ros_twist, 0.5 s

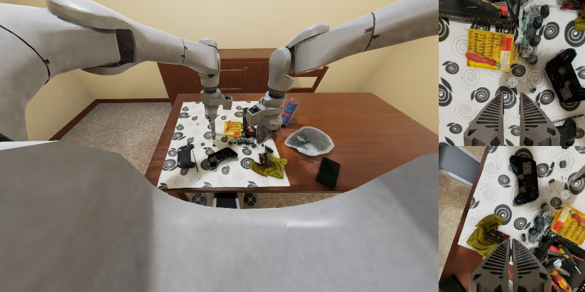R 167 -164 103, -1 -1 -100, 92 39 -1, 4. L 295 65 59, 1 0 -100, -100 -4 -1, 40. Base. Head 0 51. Camera -237 25 560, 64 1 -77, 0 -100 -1

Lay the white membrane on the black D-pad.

right_twist: {linear: {x: 0.001, y: -0.094, z: 0.041}, angular: {x: 0.02, y: -0.01, z: -0.10}}
right_gripper: {position: 0.005}
left_twist: {linear: {x: -0.004, y: -0.048, z: -0.052}, angular: {x: 0.00, y: 0.02, z: 0.01}}
left_gripper: {position: 0.041}
cmd_vel: {linear: {x: 0.000, y: 0.000}, angular: {z: 0.000}}
head: {pan: 0.00, tilt: 0.00}
